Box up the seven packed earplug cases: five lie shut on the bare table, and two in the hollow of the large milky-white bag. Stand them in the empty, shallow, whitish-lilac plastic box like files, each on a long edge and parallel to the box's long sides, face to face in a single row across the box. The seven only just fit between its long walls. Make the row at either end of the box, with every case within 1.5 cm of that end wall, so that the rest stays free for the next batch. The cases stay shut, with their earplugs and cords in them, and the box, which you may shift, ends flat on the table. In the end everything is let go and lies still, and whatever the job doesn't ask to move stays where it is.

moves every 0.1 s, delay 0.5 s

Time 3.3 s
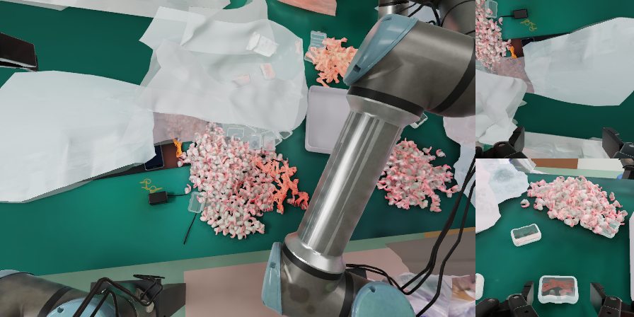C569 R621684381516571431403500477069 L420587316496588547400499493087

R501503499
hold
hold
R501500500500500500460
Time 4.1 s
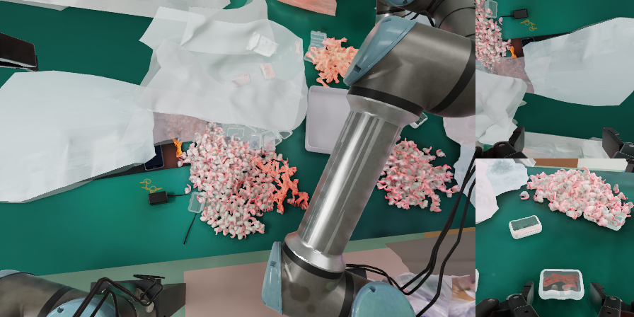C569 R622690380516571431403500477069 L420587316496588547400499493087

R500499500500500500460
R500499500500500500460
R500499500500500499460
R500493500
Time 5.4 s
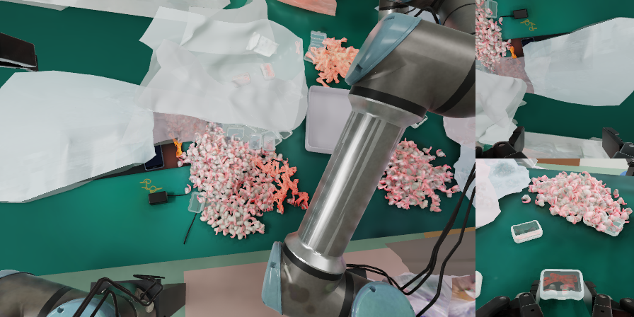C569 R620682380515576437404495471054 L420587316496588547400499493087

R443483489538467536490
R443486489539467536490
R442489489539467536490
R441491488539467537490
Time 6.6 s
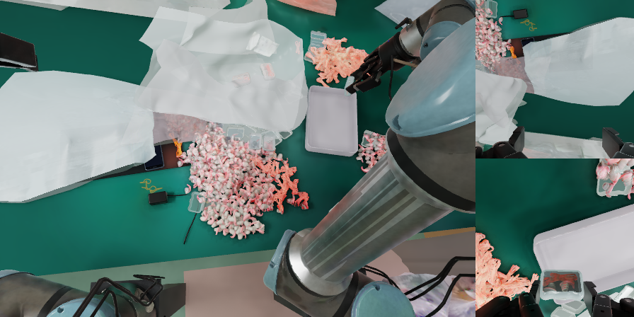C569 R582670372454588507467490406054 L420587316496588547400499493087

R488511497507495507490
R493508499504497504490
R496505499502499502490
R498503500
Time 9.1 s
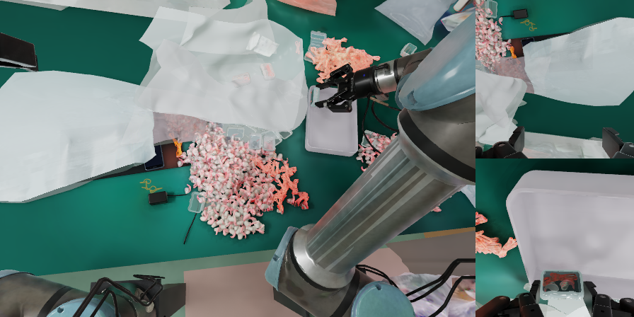C569 R564685371431571516488511401054 L420587316496588547400499493087

R499500500500500500514
R500500500500500500506
R500499500500500500506
R500499500500500500506
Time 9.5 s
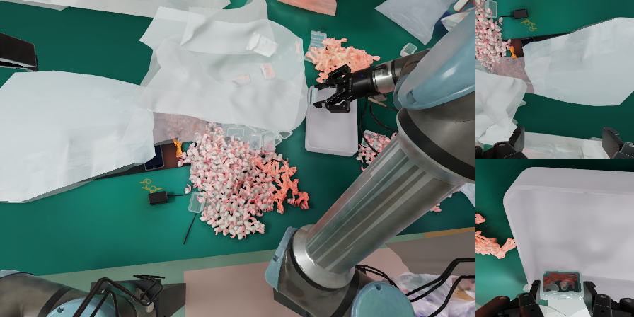C569 R564685371431571516488511401054 L420587316496588547400499493087

R500492500
R500484500
R509474499498502496500
R517466499495504492500
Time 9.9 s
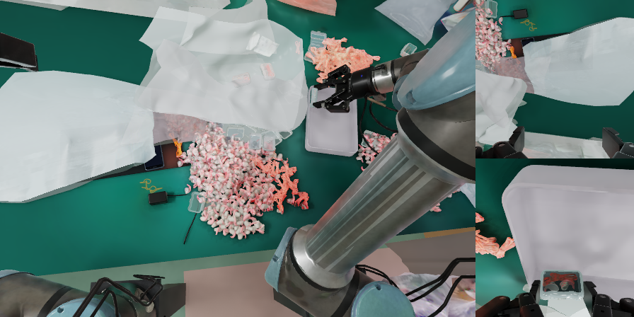C569 R564685371431571516488511401058 L420587316496588547400499493087

R538466496489508483500
R557468493485512476500
R573474491479517467500
R583480489476520461500
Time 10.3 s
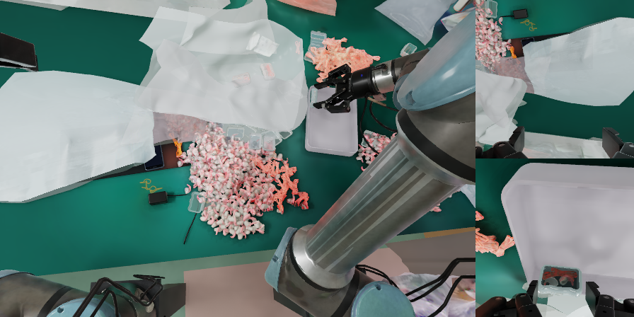C569 R564682371431571516488510401059 L420587316496588547400499493087

R587485488473522456500
R588489488472524454500
R588492488471524452500
R587495488471525452500
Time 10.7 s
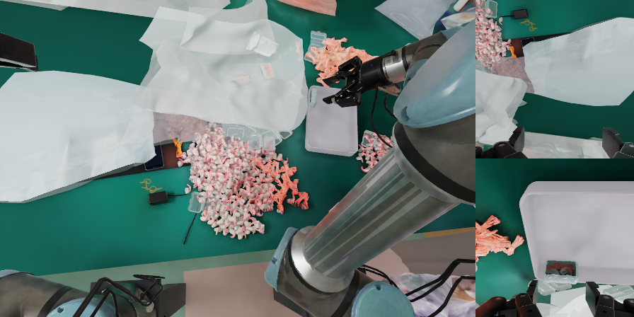C569 R576675370447584511480501402059 L420587316496588547400499493087

R586499488471524452500
R586501488471524452500
R584504489473522454500
R581506489474521457500
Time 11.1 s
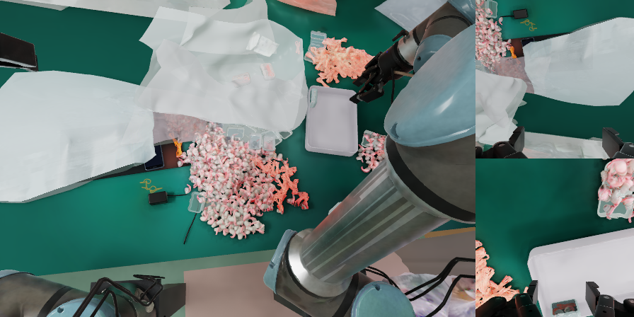C569 R594673367478597498463490408059 L420587316496588547400499493087

R575509490477518462500
R568512491480516467500
R557516493484513474500
R548519494487510479500
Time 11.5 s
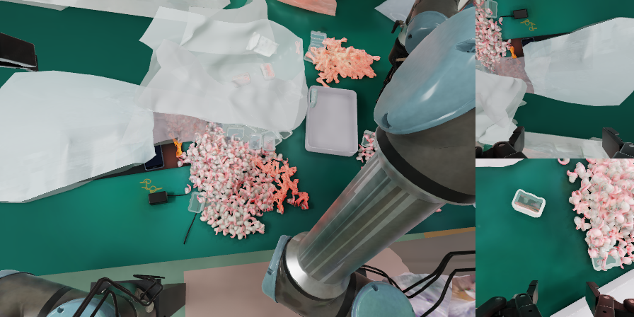C569 R617674363518594471438488422059 L420587316496588547400499493087

R534519496491507485500
R524518497493505489500
R514514498496503493500
R508509499498502496500
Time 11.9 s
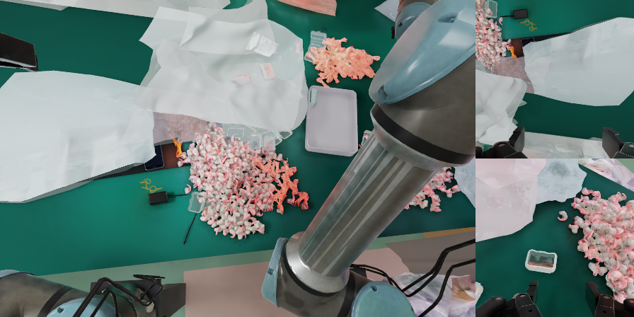C569 R632676361536581454426494433059 L420587316496588547400499493087

R505505499
R503502500
R502501500
hold
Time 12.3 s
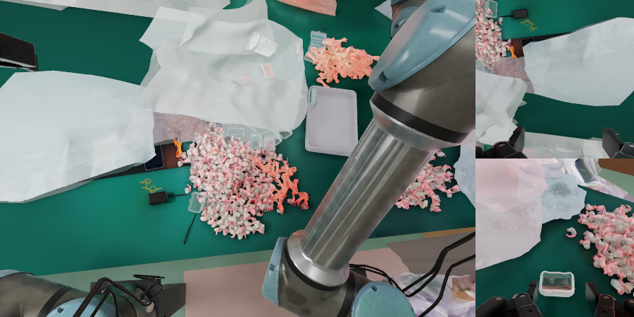C569 R640681360543572445422499437059 L420587316496588547400499493087

hold
hold
R503505497500500500510
R505510494500500500510
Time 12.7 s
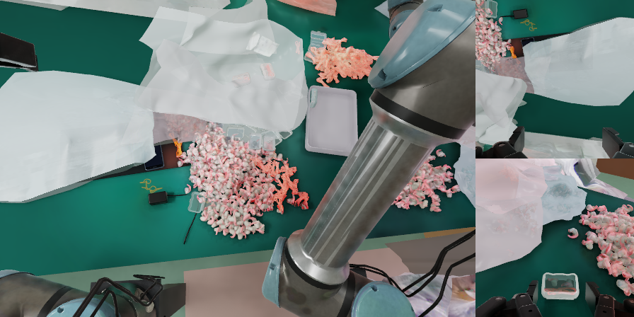C569 R641682360544571445422500438059 L420587316496588547400499493087

R505517493500500500510
R505524492499500500510
R503523494
R502520495
R501514497
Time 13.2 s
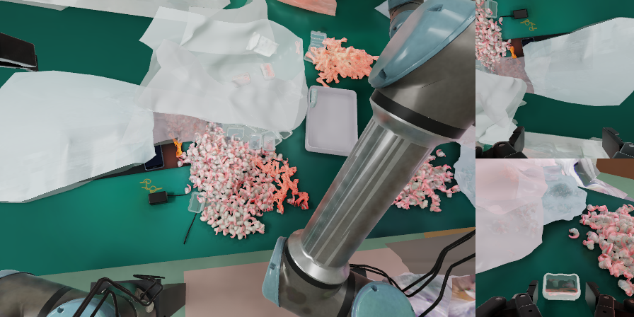C569 R642683360544571445421500438063 L420587316496588547400499493087

R500508498
R500505499
R499502499
hold
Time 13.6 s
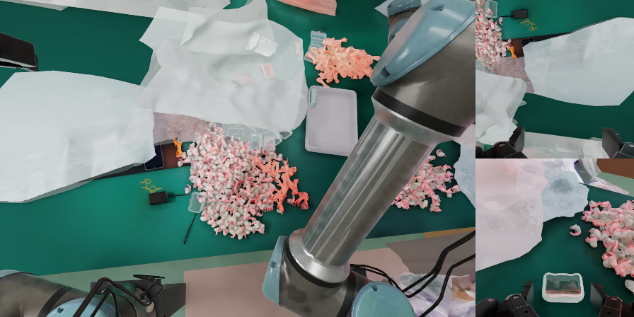C569 R643688358544571444421500438070 L420587316496588547400499493087

hold
R499500499500500500460
R499500499500500500460
R499500500500500500460
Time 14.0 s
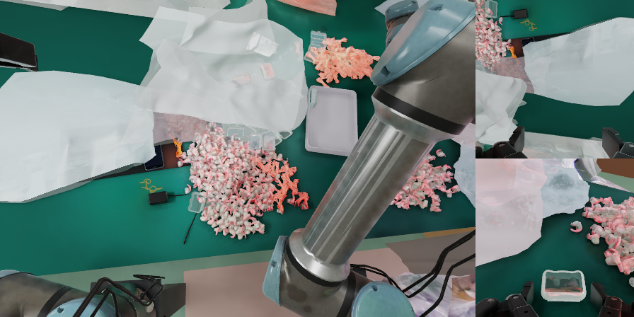C569 R643689358544570444421500438070 L420587316496588547400499493087

R500499500
R500499501500500500460
R500499501500500500460
R500499501500500500460
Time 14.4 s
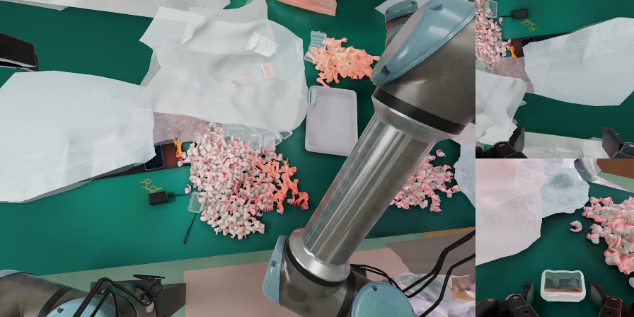C569 R643690358544570444421500438063 L420587316496588547400499493087

R500499501501500500460
hold
hold
R500491500
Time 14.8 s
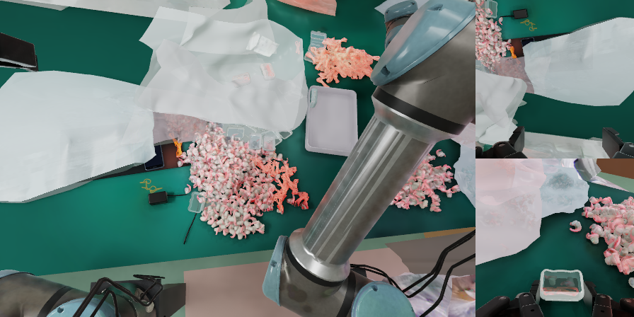C569 R643690358544570444421500438054 L420587316496588547400499493087

R500484499500500501490
R490469501504496508490
R481457503508493514490
R460451507516487525490
R442451510522483533490
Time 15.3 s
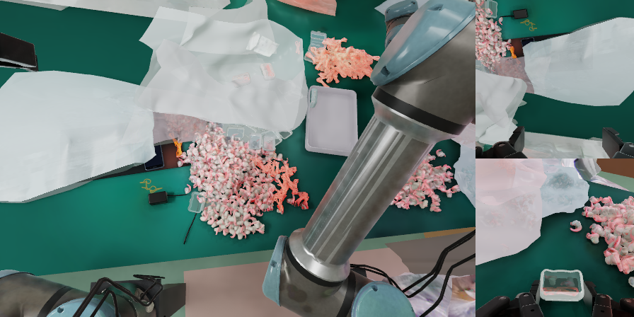C569 R643689358544571445421500438054 L420587316496588547400499493087

R428458513527479541490
R419465515530476545490
R415473516532474548490
R414478517533473549490
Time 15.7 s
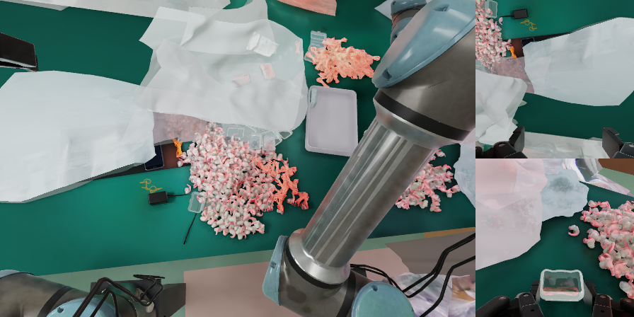C569 R638680359538579451425496434054 L420587316496588547400499493087

R413483517533473550490
R412487517534473550490
R412491517533475548490
R413495517532476547490
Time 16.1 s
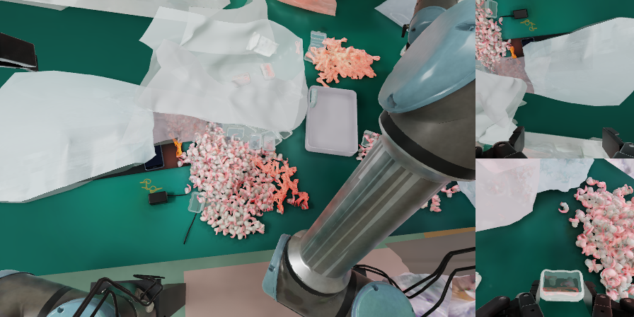C569 R622672361516595473439488422054 L420587316496588547400499493087

R419500515528479542490
R424504513525481537490
R436510511520485530490
R445516509515488524490
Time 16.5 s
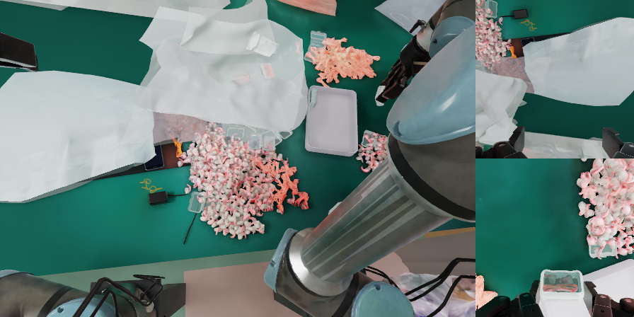C569 R598669366472596502466492406054 L420587316496588547400499493087

R461518506511492517490
R473519504507494513490
R483515502504496508490
R491511501502498505490
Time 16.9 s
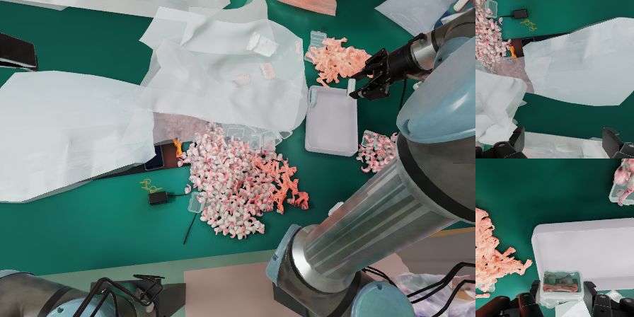C569 R581669369444582513482503402054 L420587316496588547400499493087

R495507500
R497504499
R498503499
R499502499
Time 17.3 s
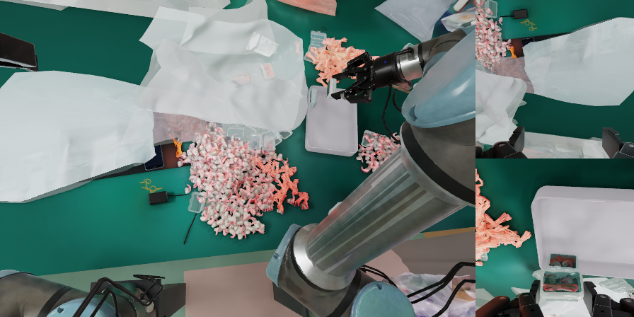C569 R572672370432572515488510401054 L420587316496588547400499493087

R500502499
hold
hold
hold
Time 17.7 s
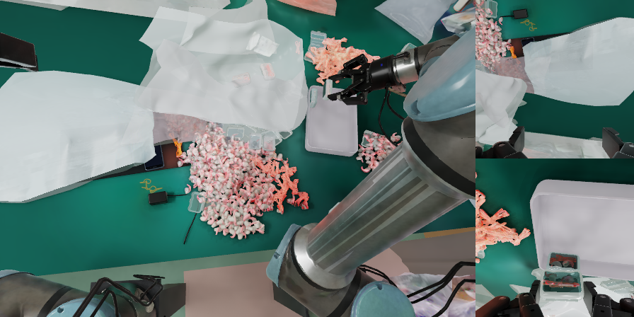C569 R571674371431570516489511401054 L420587316496588547400499493087

hold
R501507500
R502513499
R500523500
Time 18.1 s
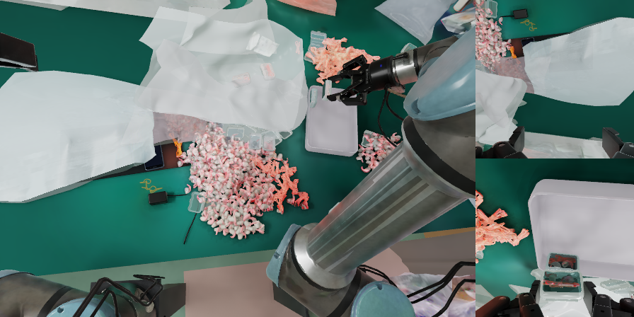C569 R571675370430570515489510401054 L420587316496588547400499493087

R499531500
R497530501
R495526501
R493519501
R492512501
R494507501
R496504501
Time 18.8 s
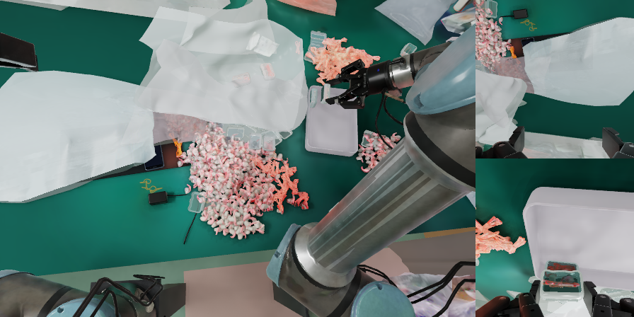C569 R571680370430570515489510401054 L420587316496588547400499493087

R497502501
R498501501
hold
hold
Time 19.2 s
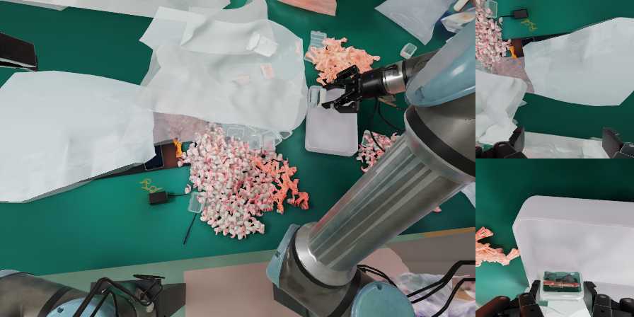C569 R569685370430570515489510401054 L420587316496588547400499493087

hold
hold
hold
hold
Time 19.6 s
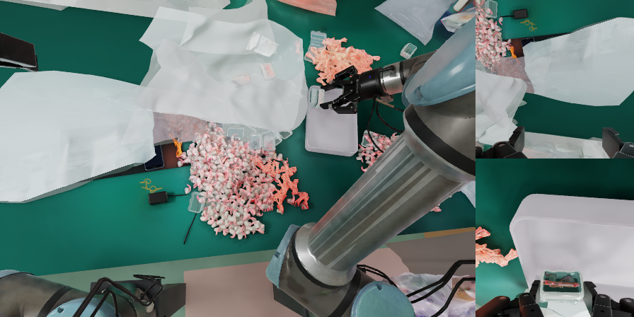C569 R569685371430570515489510401054 L420587316496588547400499493087

R501499500500500500514
R501499500500500500505
R501499500500500500505
R501499500501500500505
R501490500
R501482500
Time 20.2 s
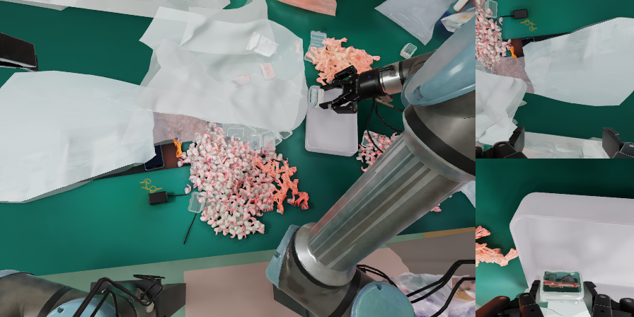C569 R568685371430570515489510401054 L420587316496588547400499493087

R510473504497503495500
R520468508493506490500
R542471515484512480500
R559476521477517471500
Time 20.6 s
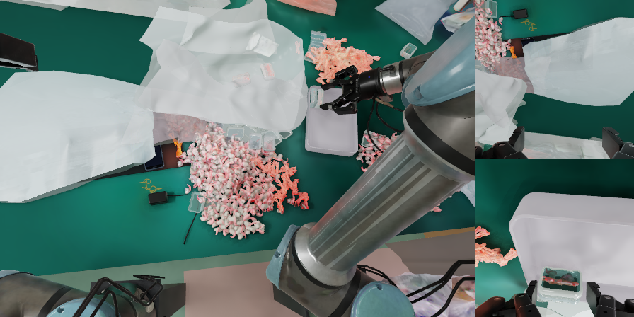C569 R569685371430570515489510401059 L420587316496588547400499493087

R572484525471522464500
R580489528468526458500
R581495528466528455500
R581499527465529453500
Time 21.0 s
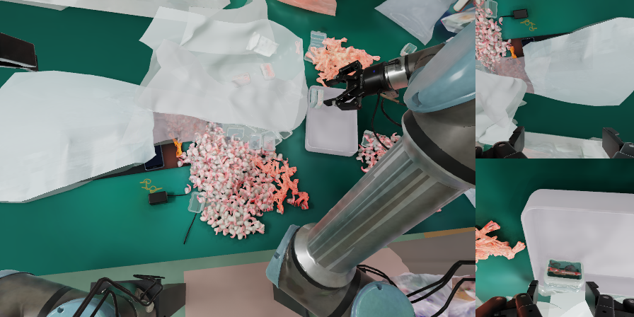C569 R574678372437576514485506401059 L420587316496588547400499493087

R579502527464529452500
R578504526464529451500
R578506526464529451500
R579508525464529451500
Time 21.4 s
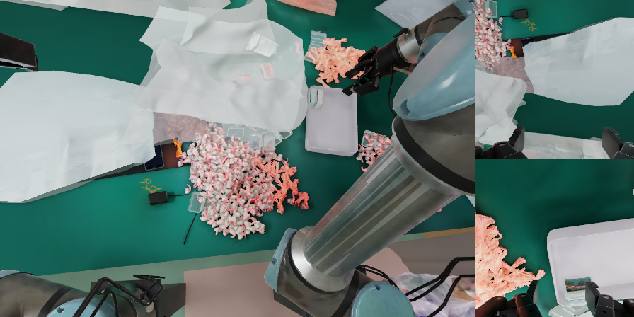C569 R589675378462593503468490406059 L420587316496588547400499493087

R580510525465528452500
R581512525466527454500
R578515524470523460500
R574517522474520465500
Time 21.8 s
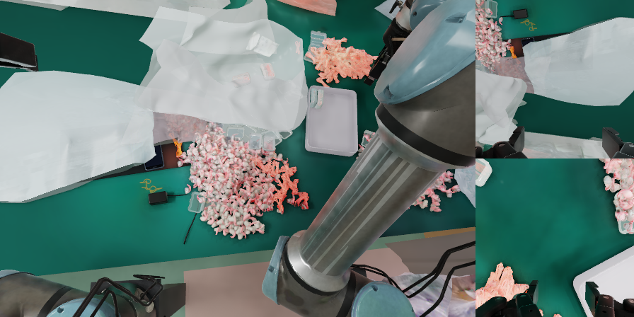C569 R611676385503596474437481424059 L420587316496588547400499493087

R566520519481513475500
R560521516488509483500
R548520511493505490500
R538518508496502495500
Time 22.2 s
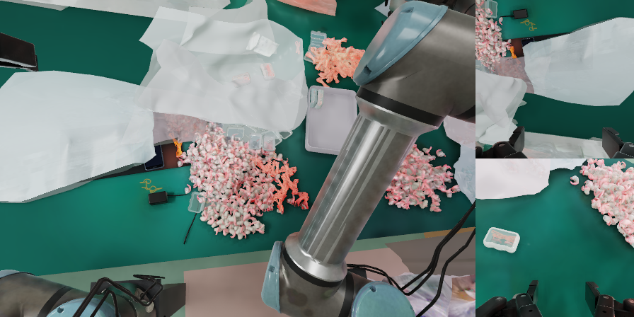C569 R629678390525581447418489444059 L420587316496588547400499493087

R524513505498501498500
R515509503
R508506501
R504504500
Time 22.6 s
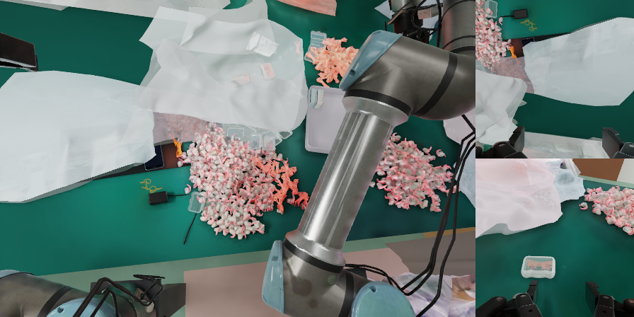C569 R645683395534566433411499454059 L420587316496588547400499493087

R501503500
R500502500
hold
hold
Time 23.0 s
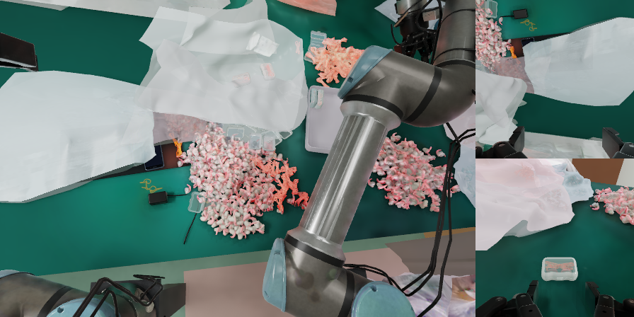C569 R650685396534565432411500455059 L420587316496588547400499493087

hold
hold
hold
hold
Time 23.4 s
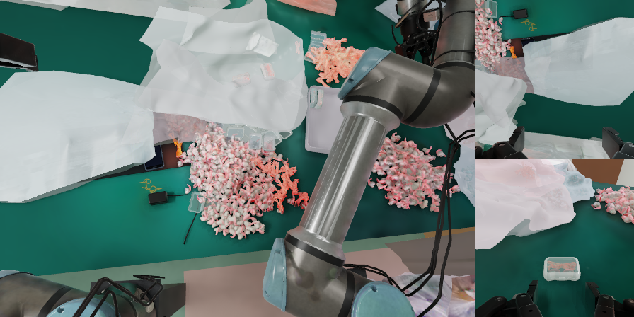C569 R651686396534564432411500455059 L420587316496588547400499493087

R503501493500499499510
R506502487500498499510
R509504480500497499510
R512505474500497500510
R511507477
R508507482
R505505488
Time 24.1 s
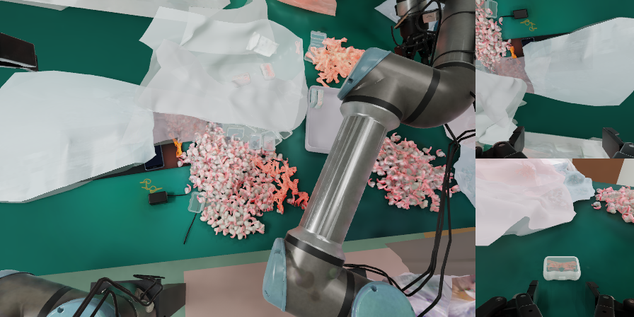C569 R651687395535564432411500454063 L420587316496588547400499493087

R503502493
R502500497
R502499498
R502498499
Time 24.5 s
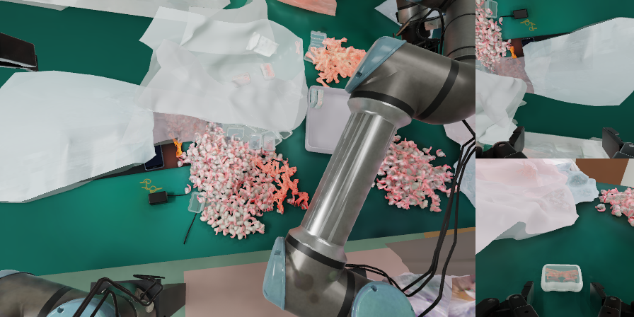C569 R653689390536564432412500453069 L420587316496588547400499493087

R501498500
R501498500
hold
hold
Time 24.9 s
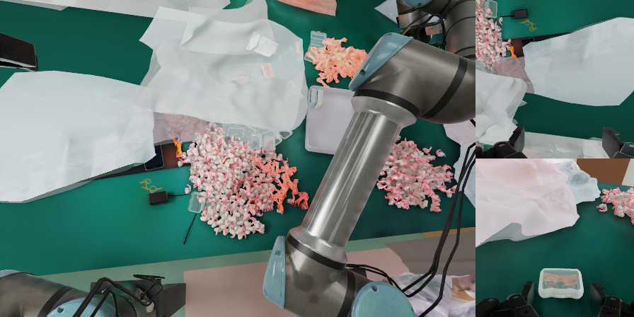C569 R654690388536564432412499452069 L420587316496588547400499493087

R500500500500500500460
R500500500500500500460
R500500500500500500460
hold
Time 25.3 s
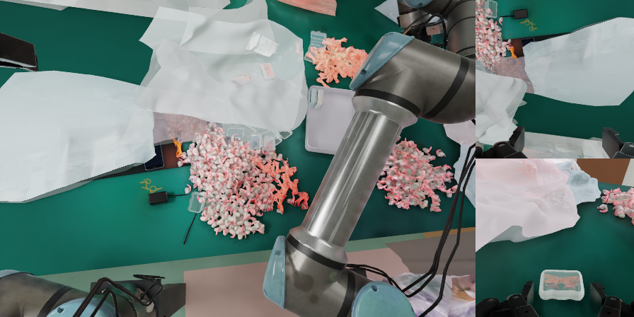C569 R654689388536564432412500452069 L420587316496588547400499493087

R500500500500500500460
R500500500500500500460
R500500500500500500460
R500500500500500500460
